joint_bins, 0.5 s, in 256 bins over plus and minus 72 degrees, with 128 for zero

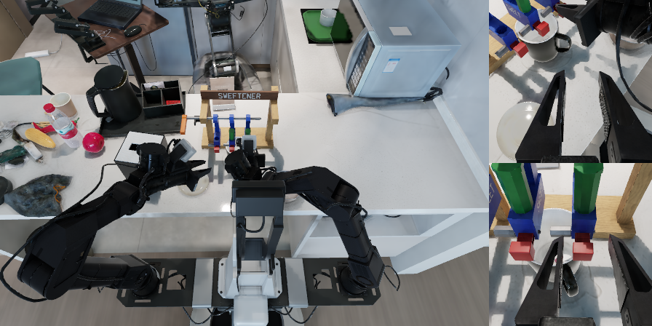R joints 56 123 -73 -18 -54 26, 377 7 156, 94 -1 -34, 0 -100 1, 34. L joints -28 73 -41 -6 -20 12, 257 135 235, 57 -69 -45, -77 -63 0, 25. Camera -172 32 904, 55 -2 -84, -1 -100 1

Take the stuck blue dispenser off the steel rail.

124 132 122 127 131 125 86 128 128 128 128 128 128 60
